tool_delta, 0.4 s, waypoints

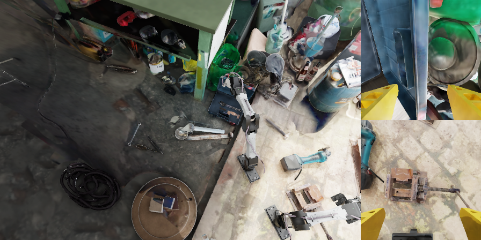R 921 1401 136, 41 90 17, 40 -1 -92, 94. L 447 1497 1045, 35 62 70, 27 -79 55, 61. Camera 1775, 0 90 44, 100 0 0

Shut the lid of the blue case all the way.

R500500500500500500500 L500486552503499498501
